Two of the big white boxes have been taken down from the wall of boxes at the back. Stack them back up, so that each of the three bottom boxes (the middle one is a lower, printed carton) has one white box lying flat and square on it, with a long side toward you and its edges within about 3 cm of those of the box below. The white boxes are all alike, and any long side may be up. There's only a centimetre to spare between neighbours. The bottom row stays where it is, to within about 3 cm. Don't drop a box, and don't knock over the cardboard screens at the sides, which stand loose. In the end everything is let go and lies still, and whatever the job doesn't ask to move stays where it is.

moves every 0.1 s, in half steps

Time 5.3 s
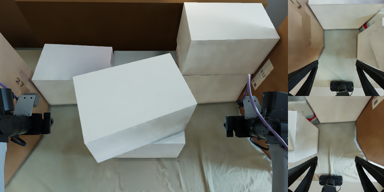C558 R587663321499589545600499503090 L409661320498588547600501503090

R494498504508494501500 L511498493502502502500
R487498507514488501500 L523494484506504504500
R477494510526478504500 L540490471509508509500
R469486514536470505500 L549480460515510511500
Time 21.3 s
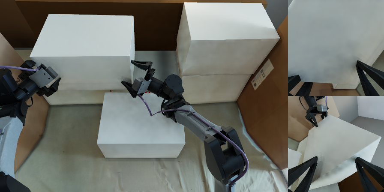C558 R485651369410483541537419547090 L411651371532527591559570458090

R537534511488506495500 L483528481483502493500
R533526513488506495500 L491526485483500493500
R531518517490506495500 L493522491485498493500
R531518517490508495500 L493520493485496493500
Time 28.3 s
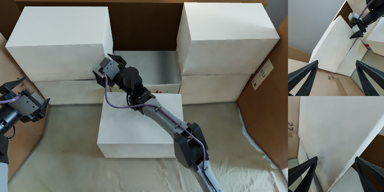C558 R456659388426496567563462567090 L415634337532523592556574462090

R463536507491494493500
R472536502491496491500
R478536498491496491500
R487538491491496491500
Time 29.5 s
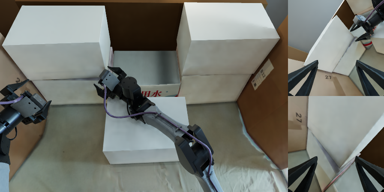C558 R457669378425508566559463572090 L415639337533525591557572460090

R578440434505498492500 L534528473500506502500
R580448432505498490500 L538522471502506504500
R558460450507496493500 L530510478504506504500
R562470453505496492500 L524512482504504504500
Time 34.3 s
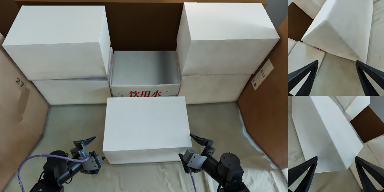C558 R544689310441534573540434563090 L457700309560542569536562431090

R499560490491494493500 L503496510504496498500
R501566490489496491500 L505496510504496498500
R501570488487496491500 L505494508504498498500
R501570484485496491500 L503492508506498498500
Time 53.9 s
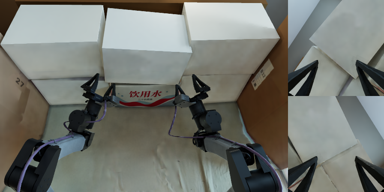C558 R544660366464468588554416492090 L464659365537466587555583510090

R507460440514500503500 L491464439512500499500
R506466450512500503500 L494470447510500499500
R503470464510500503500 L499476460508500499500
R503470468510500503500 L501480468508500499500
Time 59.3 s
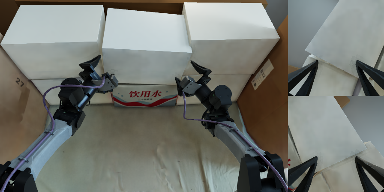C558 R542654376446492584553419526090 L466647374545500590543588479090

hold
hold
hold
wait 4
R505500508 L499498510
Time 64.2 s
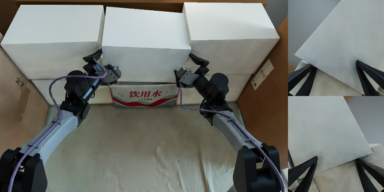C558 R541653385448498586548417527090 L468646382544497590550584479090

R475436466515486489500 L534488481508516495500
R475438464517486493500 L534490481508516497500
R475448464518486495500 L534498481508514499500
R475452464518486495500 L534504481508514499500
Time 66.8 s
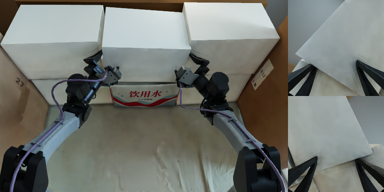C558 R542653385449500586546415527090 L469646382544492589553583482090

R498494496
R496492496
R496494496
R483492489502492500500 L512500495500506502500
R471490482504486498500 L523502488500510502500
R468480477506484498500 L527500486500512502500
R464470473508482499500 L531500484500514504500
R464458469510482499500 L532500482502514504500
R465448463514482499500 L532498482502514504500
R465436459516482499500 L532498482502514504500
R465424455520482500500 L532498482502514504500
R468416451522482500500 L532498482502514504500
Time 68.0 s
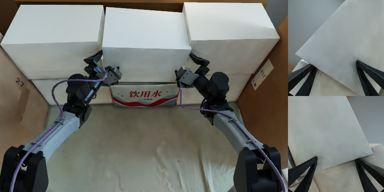C558 R542653385450500586546416527090 L469646382544492589553583482090

R468410449524482500500 L532498482502514504500
R468410449524482500500 L529498484502514504500
R470414451524482500500 L529498484502514504500
R469424457522484500500 L527498484502512506500
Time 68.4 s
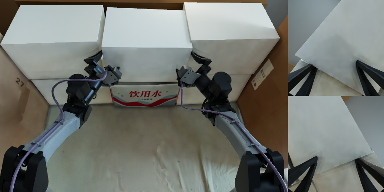C558 R542649383450498586546415525090 L469646382544492589554582481090

R471432462520484500500 L525498486504512506500
R472442468518486499500 L523496486504510506500
R474448470516486499500 L523494486504510506500
R474452474516486499500 L521494486504510506500
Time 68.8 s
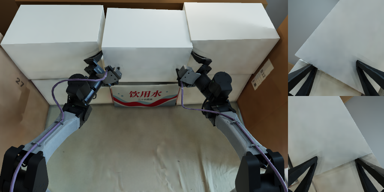C558 R542648383450498586546415525090 L469647382544492589554582480090

R476456476514488499500 L521494488506510506500
R478460480514488499500 L521492488506510506500
R478460478514488499500 L521492488506510506500
R478460478514488499500 L521492488506510506500
R478460478514488499500 L521492488506510506500
R478460478514488499500 L521492488506510506500
R478460478514488499500 L521492488506510506500
R478460478514488499500 L521492488506510506500
R478460478514488499500 L521492488506510506500
R478460478514488499500 L521492488506510506500
R478460478514488499500 L521492488506510506500
R478460478514488499500 L521492488506510506500
R478460478514488499500 L521492488506510506500
R478460478514488499500 L521492488506510504500
R478460478514488499500 L521492488506510504500
R500500500500500500500 L500500500500500500500
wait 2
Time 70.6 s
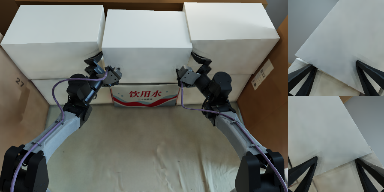C558 R542649383450499586546415526090 L469648382544494589554581479090

R498494498 L502494496
R498490498 L502488496
R498488498 L500486496
R498488498 L502488496
R489496493504494500500 L511496491504506502500
R479504488502490498500 L521506486502510504500
R477512486500490498500 L521516486500510504500
R477520486498490498500 L521526484498510506500
R477526484498490498500 L521532484498510506500
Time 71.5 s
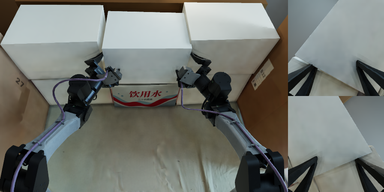C558 R542651383450500586546415527090 L469650382544495590554581477090

R479528484498490498500 L520534482496510506500
R479524484498490498500 L519530483498510506500
R481528486496490498500 L519528483496510504500
R487526489496494498500 L513520489498506504500
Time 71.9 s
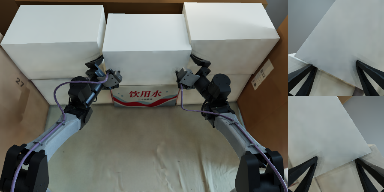C558 R542652382450499586546415526090 L469653381544496590553582477090

R493524493494496500500 L507518493496504502500
R500520494496498500500 L503514492
R505516492 L499510492496502500500
R511514493 L497508492
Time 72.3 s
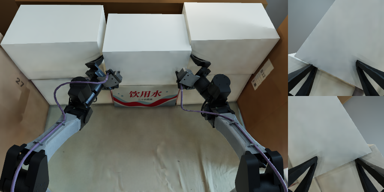C558 R542652382450499586546415526090 L469653381544496590553582477090

R515512493 L493506491
R521508494 L491502491498502500500
R525506492496500500500 L489500491
R525506494 L487500491
R525506494 L487500491
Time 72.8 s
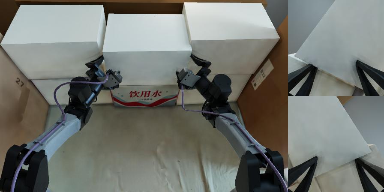C558 R542652382449499586546415527090 L469653381544496589553582477090

R523506494 L487500491
R523506494 L487500491
R523506494 L487500491
R523506494 L487500493
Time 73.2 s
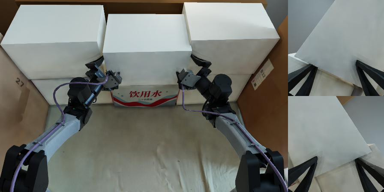C558 R543652382448499585546415527090 L469654380546497589552582476090

R520506496 L488496495
R518502497 L488494499
R518502499 L488496503500494498500
R516502501 L488496505500494498500
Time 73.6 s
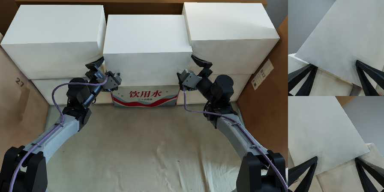C558 R543652381447500585545415528090 L469654380547498588551582475090

R514504503 L488496505500494498500
R511508507 L488496505500494498500
R511510507 L490496505500494498500
R511510507 L490496505500494498500
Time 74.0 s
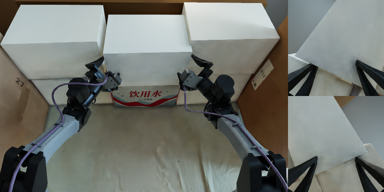C558 R544651380447499585545415528090 L469654380547498588551582475090

R511510507 L490496505500494498500
R509510507 L490496505
R507510507 L490496505
R506510506 L492498503
R506508504 L494498504
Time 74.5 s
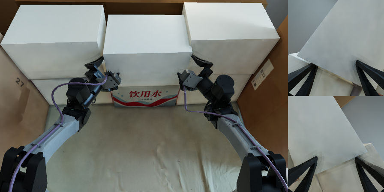C558 R544651381447500585545415528090 L469653380546497589552582475090

R504508504 L496500504
R504508504 L498502504
R504506504
R502506504
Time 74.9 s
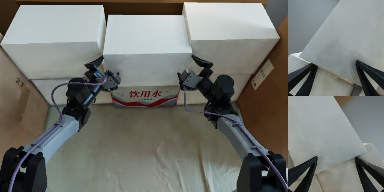C558 R544652381448500585545415528090 L469653379546497589552582476090

R502506502 L498502502
R500504502
R500504502
R500504502
R500504502
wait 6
R502502480 L498502480
R505500458 L495500459
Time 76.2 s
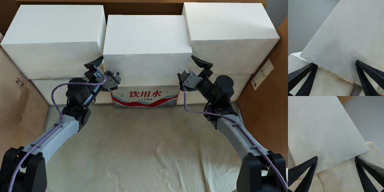C558 R544655380448502586545416530090 L468653379546497589552582476090

R508494430 L491500431
R511466411508498501500 L491494415
R510448421512498501500 L494494427
R510452429512498501500 L493498437
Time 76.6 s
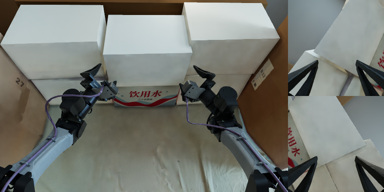C558 R546655369448503586545416530090 L467651367546496589553582476090

R509470439508500501500 L494508447
R509484441 L494518449
R506482448 L496514456
R505476460 L496514470
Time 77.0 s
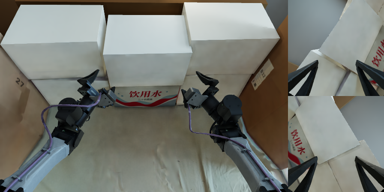C558 R547654361449502586545416529090 L466649359546494589553582478090

R505478466 L496518476
R504482470 L496524480494500504500
R504484470 L498526478494500504500
R504484470 L498522478494500504500
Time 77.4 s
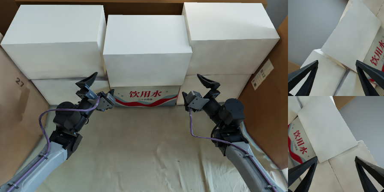C558 R547654358449502586545416529090 L466649356546494589553582478090

R504482470 L500522478494500504500
R504482470 L498522480494500504500
R504482474 L497524484494500504500
R504482480 L499526490494500504500
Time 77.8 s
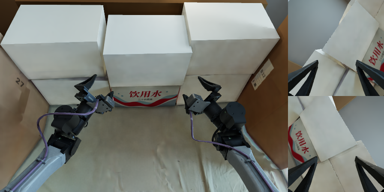C558 R547653355449502586545416529090 L465648353546493588554582479090

R503484486 L500528494492500503500
R503484488 L500528498492500503500
R503484488 L500526498492500503500
R505484488 L500526498494500504500
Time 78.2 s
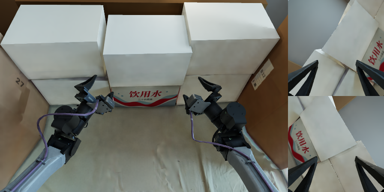C558 R547653354449502586545416529090 L465649353546493589554582478090

R503484490 L500524498494500504500
R500490494 L500520498494500504500
R498498498 L500512498
L500506498
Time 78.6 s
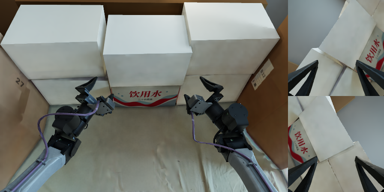C558 R548651354449500586546415527090 L465652352546497589553581476090

hold
hold
hold
hold
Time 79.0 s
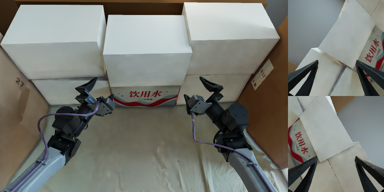C558 R548651353448500586545415528090 L465652352546497589552582476090

hold
hold
hold
hold
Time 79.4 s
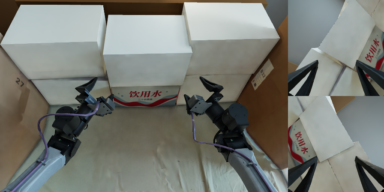C558 R548651353448500586545415528090 L465652352546497589552582476090

hold
hold
hold
hold
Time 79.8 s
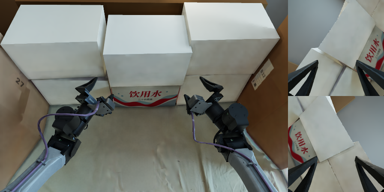C558 R548651353448500586545415528090 L465652352546497589552582476090

hold
hold
hold
hold
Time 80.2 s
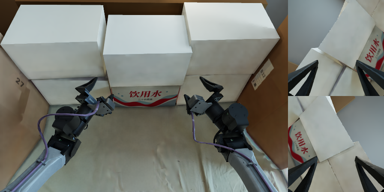C558 R548651353448500586545415528090 L465652352546497589552582476090

done
